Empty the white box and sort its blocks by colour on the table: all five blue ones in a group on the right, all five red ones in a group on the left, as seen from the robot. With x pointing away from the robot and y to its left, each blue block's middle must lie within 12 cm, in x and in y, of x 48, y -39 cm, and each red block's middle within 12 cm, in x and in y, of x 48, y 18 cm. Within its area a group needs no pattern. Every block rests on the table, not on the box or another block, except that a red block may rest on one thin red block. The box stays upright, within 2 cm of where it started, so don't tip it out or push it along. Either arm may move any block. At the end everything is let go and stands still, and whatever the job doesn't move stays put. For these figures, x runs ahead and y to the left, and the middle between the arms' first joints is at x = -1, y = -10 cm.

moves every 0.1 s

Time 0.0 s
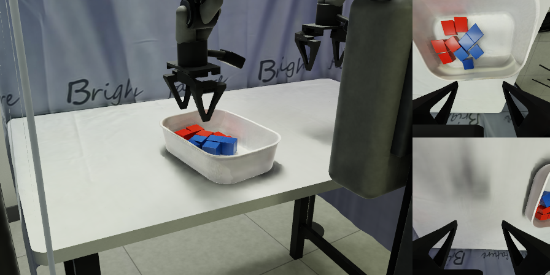C523 R568560491500600498412499453089e650496471 L493572442502600499551498414089e469485371

L499501504501498501460
L497501508501496502460
L494503519503492502466
L491505527504489503487
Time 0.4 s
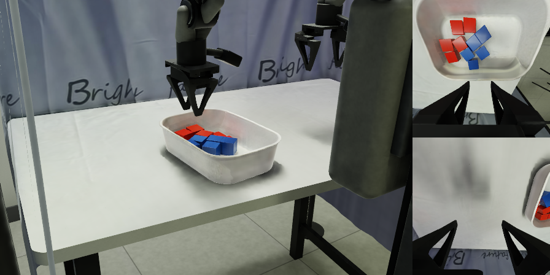C523 R568560491500600498412499453089e650496471 L491573447500600501557501418042e469488375

L489509537504488503500e498519533
L490512543503489502500e500521539
L488512544504491504500
L490513543504493503500
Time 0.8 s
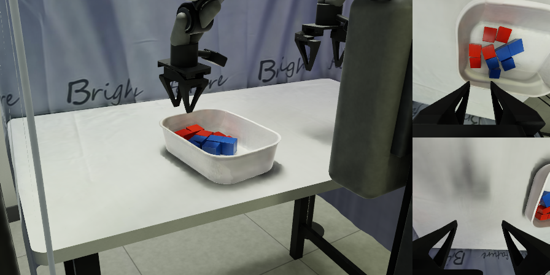C523 R568560491500600498412499453089e650496471 L486577463495600506569507428041e469496387

L496522523501496501500
L498526509
L499519502
L498513502
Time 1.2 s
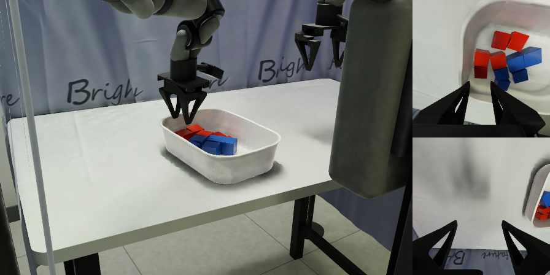C523 R568560491500600498412499453089e650496471 L485585467495600505571507430041e470503392

L499505502
L498502502
L498501501
L498500502
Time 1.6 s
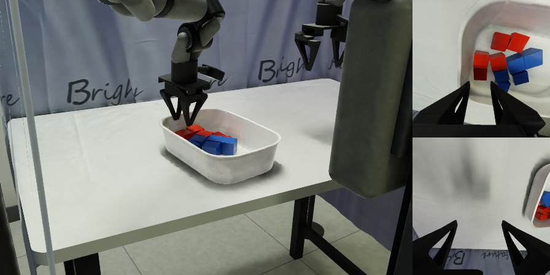C523 R568560491500600498412499453089e650496471 L485586467495600505571507430041e470504392

L498500501
L498500501
hold
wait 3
L500505500
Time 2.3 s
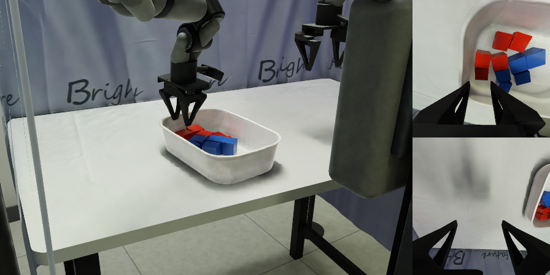C523 R568560491500600498412499453089e650496471 L485586467494600506571508430041e470504392

L500510500
L501515500
Re498490500 L502517500
Re498488500 L502517500
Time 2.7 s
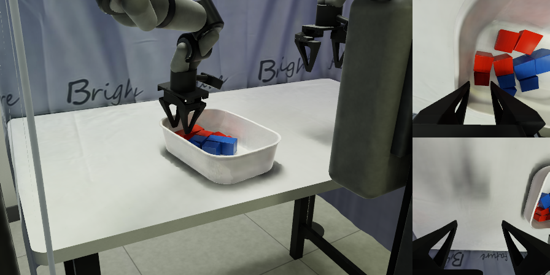C523 R568561489500600497412499452089e650495471 L484592467494600506571508430041e471507393

R500497504 L502515499
R500499504 L501511499
R501502499 L501507500
R501502499 L501504501501501500477
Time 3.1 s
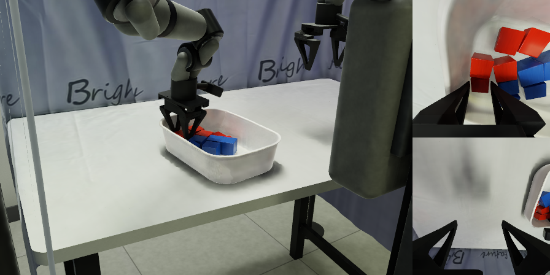C523 R568560491500600498412499452089e649493472 L485596467494600506571508430036e471510393

Re498489500 L501502501501501500477
R497501498500498500460e495493502 L500501499500500500488
R492498498501497500460 L501501499500500500489
R484502492501492500469 L501501499500500500489
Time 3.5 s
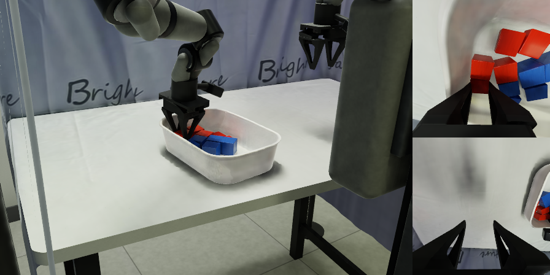C523 R566560490501600499413500450049e647493473 L485596468494600507570509429030e471510393

R478507484499488500490 L500501499500500500489
R469510478499486501500e476522514 L500496499
R463510476500485501500e469520515 L501491499
R455508474501483502500 L500478499
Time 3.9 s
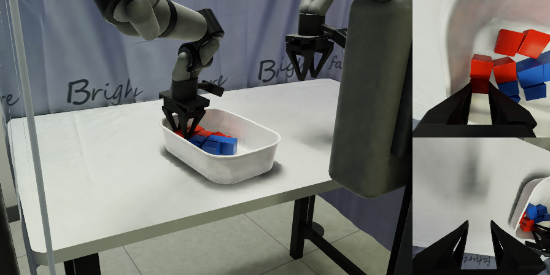C523 R555565482501600498424500436044e638502477 L485594468494600507570509429030e471508393

R451508473501482502500 L500468499
R450512467500482501500e450522514 L496455500499502499490
R450513466500482501500e446513513 L492449499498504499490
R449510469501482501500 L471453501498509499490
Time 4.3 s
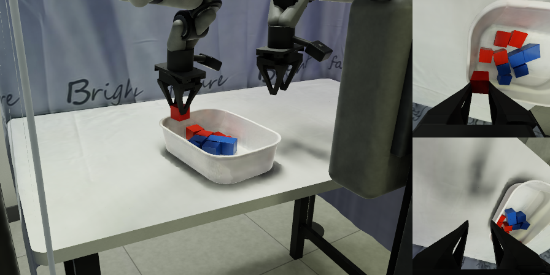C523 R537570472501600498440499420044e620512482 L483578469495600507566508425030e469497391

R449511469501482501500 L456463502497514498490
R453515468501483501500 L440491499496515500490
R456515468500485501500e446500499 L437513498497515501490
R464516473500488500500e454493498 L454532496496515499490
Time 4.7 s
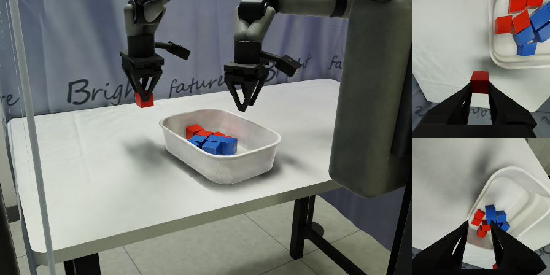C523 R519576460501600498456498410044e600518482 L460575470497600505547506412030e469489387

R469513479502490500500 L468540496495516497490
R481516487502494500500 L482539499496515497490
R492521488500496500500 L491535501497514498490
R500521491e492492500 L498529500498509498490
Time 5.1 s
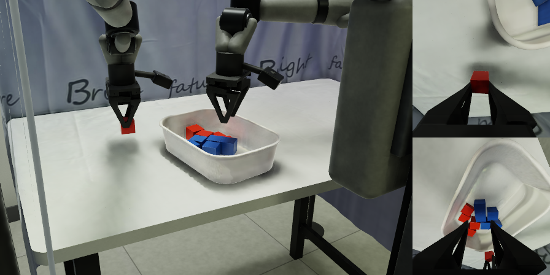C523 R511582456499600499461498408044e590519481 L452590470500600501528501404030e469497390

R503517495e494484503 L501524501499505499490
R501505502 L501516501
R500501503 L501510503
R501502499 L500503503
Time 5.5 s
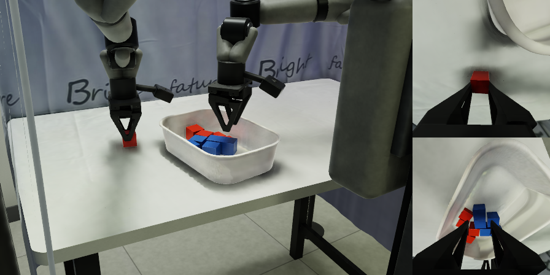C523 R512585456500600499461499408044e589516481 L453597469500600500525500403030e469501392

R501502498e497492501 L499499503
R502502498e497492501
R502501499
R501502498
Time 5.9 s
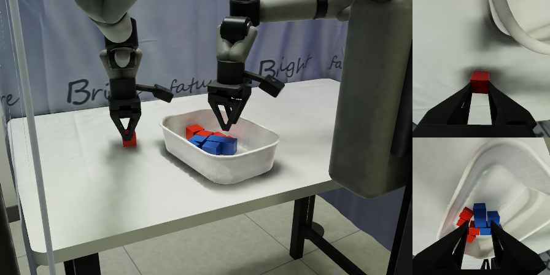C523 R511585456500600499461499408044e589515482 L453597470500600500525500403030e469501392

R501502498
hold
hold
hold
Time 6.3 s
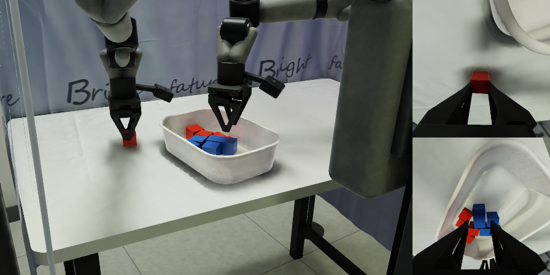C523 R511585456500600499462499407044e589514482 L453596470500600500525500403030e469501392

hold
hold
R503503500500498500500 L500500500500500500519
R506505499500496500500 L500499500500500500519
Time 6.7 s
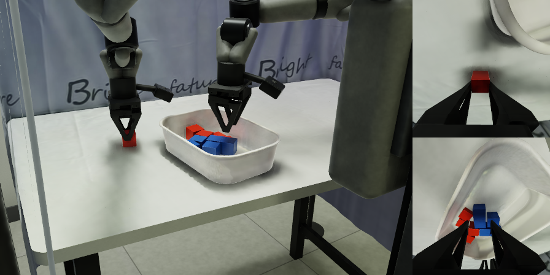C523 R512585456500600500463500407044e589515481 L453596470500600500525500403039e469501392

R506512499500496500500 L500499500500500500515
R503518498500497500500
R502521497
R501520497
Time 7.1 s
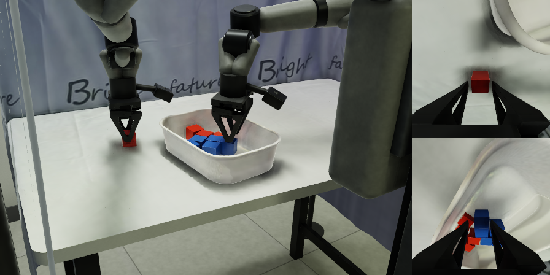C523 R513592457500600501466501406044e589518480 L453596470500600500525500403047e469501392

R500516496
R501514497
R500509497
R500506497
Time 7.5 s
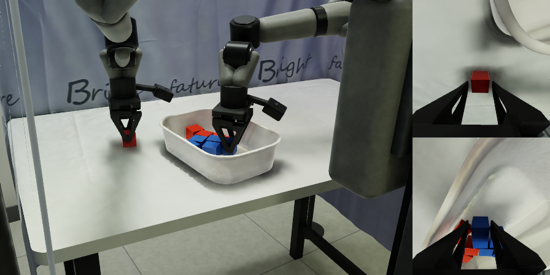C523 R513597456500600501466501406044e589522479 L453596470500600500525500403047e469501392

R500503498499500500474
R500502498499500500474
R500501499499500500486
R500501499499499500490
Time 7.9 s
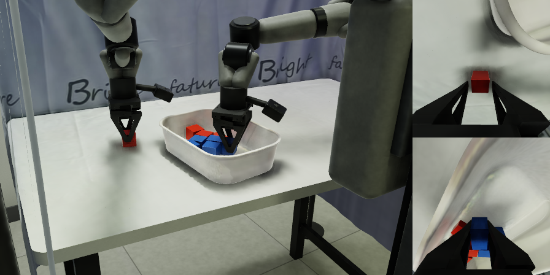C523 R513597456500600500467500406029e588522479 L453596470500600500525500403047e469501392

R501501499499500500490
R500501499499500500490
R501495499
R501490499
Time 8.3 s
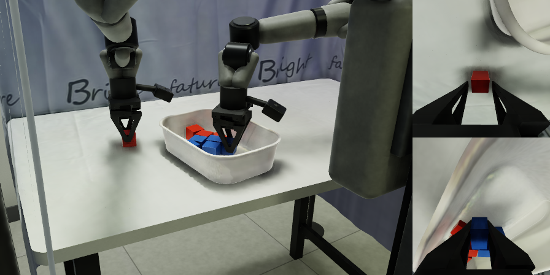C523 R513597455500600499467499406029e588521479 L453596470500600500525500403047e469501392

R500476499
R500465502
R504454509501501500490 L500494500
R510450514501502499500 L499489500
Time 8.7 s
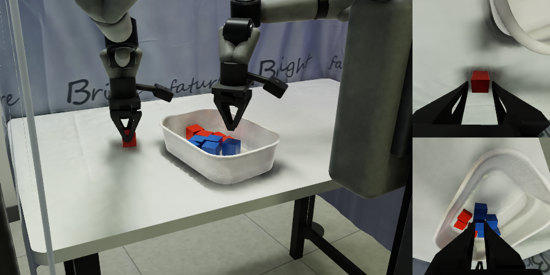C523 R513583456500600498466498406017e591514482 L453596470500600501525500403047e469501392

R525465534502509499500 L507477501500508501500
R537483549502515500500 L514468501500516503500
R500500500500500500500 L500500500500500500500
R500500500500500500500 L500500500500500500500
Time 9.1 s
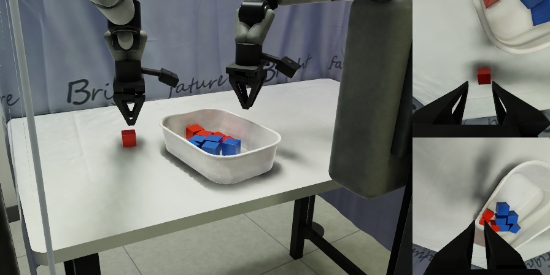C523 R520577465500600500458500409017e600506485 L454589472498600502518502402047e469496390

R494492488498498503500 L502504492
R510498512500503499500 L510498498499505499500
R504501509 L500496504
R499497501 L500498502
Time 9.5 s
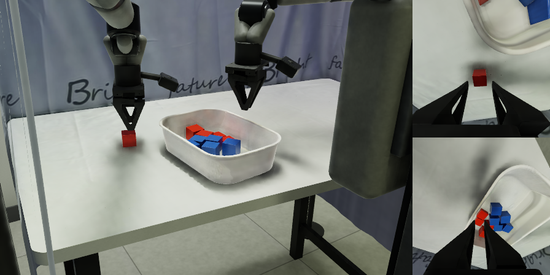C523 R521577465500600498457498410017e599506485 L456589470499600501516501401047e469497390

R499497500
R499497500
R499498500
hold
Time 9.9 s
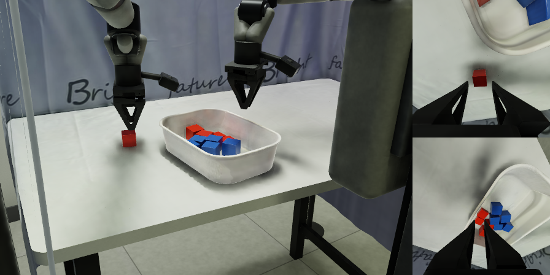C523 R520576465500600499458499409017e599506485 L456589470499600501515501401047e469497390

hold
hold
hold
R497500495501501503527
R493500490502501505527
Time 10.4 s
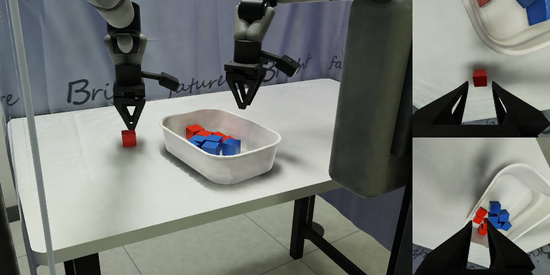C523 R519575464497600500458499409035e599507485 L456589470499600501515501401047e469497390

R485504480503501507516
R480509473504501507500
R484519475502500505500
R490527481
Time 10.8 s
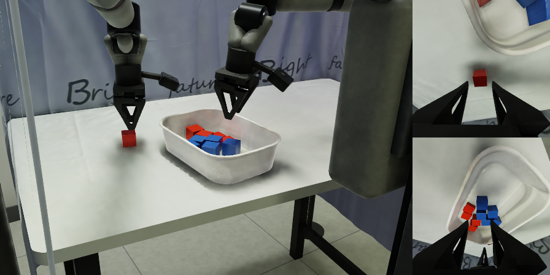C523 R512579456489599505458500409044e597513483 L456589470499600501515501401047e469497390

R496525493e496513495
R500520497
R499508498
R499504499
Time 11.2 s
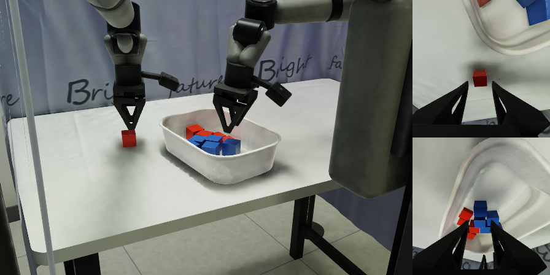C523 R512585455489599505457500409044e596516482 L456589470499600501515501401047e469497390

R500502499
R500502499
R500502499
R500503499
R500502499
hold
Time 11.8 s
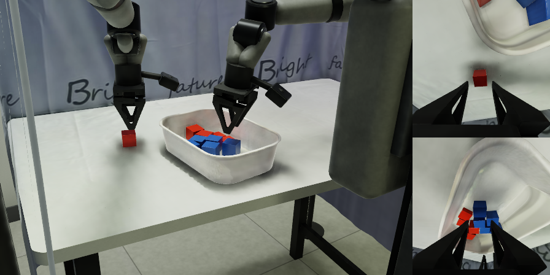C523 R512585455489599505457500410044e596517482 L456589470499600501515501401047e469497390

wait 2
R501506500
R501511500
R501519500
R500522499
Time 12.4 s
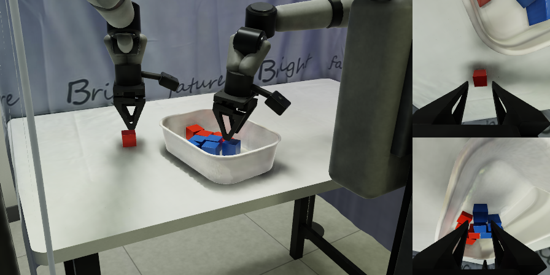C523 R512590455489599505456500410044e596519481 L456589470499600501515501401047e469497390

R501521498
R501517498
R500511499
R500507499
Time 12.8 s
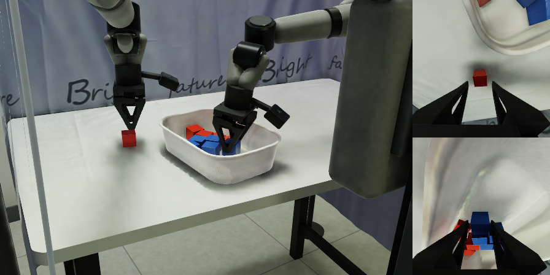C523 R512597455489599505456500410044e596523479 L456589470499600501515501401047e469497390

R500504499500499500474
R501503499500499500474
R501501500500499500485
R501501500500499500489
